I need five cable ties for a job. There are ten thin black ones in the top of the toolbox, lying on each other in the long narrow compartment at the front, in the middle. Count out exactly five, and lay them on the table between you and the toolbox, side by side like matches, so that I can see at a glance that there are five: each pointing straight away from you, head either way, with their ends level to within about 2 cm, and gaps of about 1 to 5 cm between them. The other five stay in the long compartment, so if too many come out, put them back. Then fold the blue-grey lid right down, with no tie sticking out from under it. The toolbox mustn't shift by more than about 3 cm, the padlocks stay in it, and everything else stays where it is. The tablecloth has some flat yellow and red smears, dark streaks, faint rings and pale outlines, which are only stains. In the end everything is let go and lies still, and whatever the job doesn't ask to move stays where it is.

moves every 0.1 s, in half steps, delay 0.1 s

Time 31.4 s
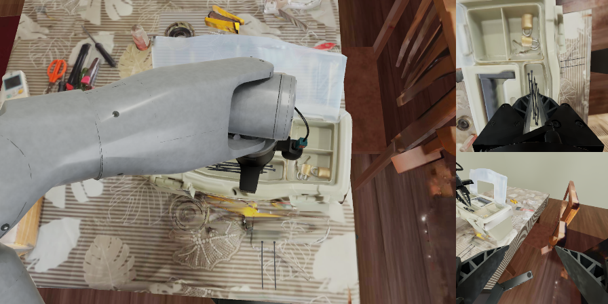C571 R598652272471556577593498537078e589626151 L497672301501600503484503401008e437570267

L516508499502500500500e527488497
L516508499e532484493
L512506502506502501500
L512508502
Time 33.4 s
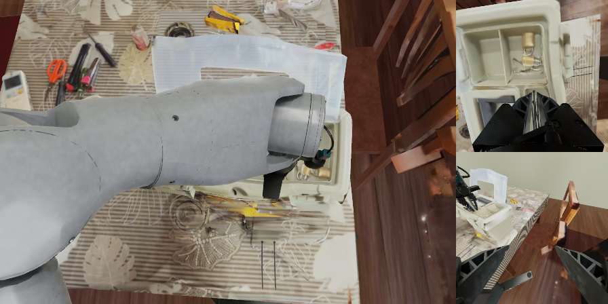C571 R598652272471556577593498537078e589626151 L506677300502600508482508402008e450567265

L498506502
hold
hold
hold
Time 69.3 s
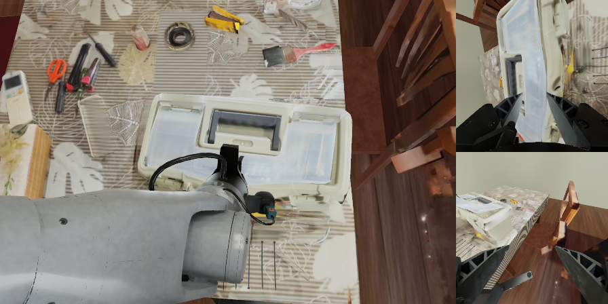C571 R598652272471556577593498537078e589626151 L488666297509582557488558419041e433553247

L495508473496500501500
L496500479
L495478483487500502500
L489460480475500504500
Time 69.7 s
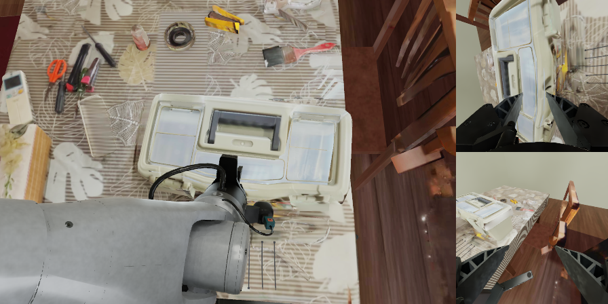C571 R598652272471556577593498537078e589626151 L487668292507584553487554417041e433553247

L494442489475498502500
L492442490475498502500
L492444488475498502500e492480452
L490446488473498501500e504478456
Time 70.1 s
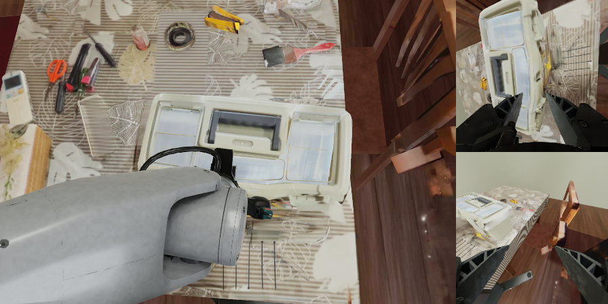C571 R598652272471556577593498537078e589626151 L484659286505594534486534407041e426550239

L494466499487500502500
L499486508
hold
hold
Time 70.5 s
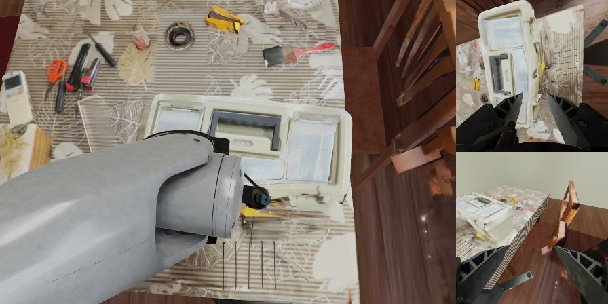C571 R598652272471556577593498537078e589626151 L484653285504597525486526404041e427548234

hold
hold
hold
hold
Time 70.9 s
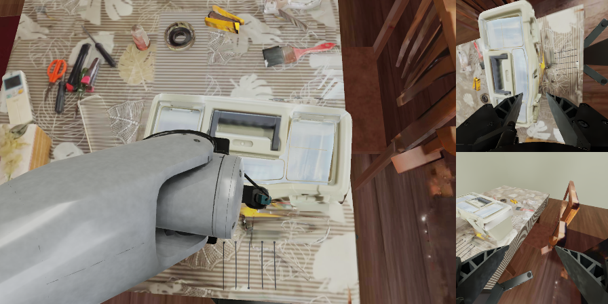C571 R598652272471556577593498537078e589626151 L484653285504597526486526405041e427548234

hold
hold
hold
hold
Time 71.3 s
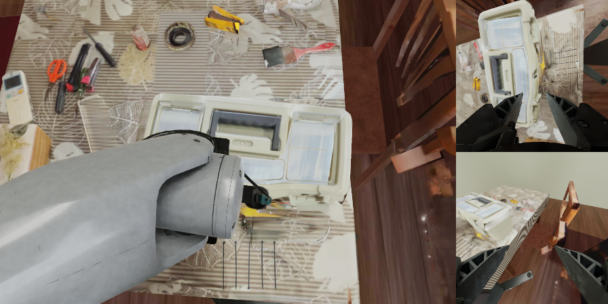C571 R598652272471556577593498537078e589626151 L484653285504597526486526405041e427548234

hold
hold
hold
hold
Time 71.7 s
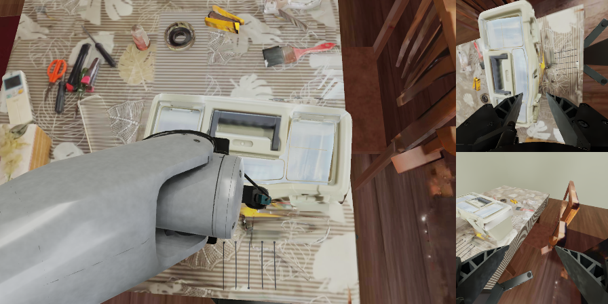C571 R598652272471556577593498537078e589626151 L484653285504597526486526405041e427548234

done
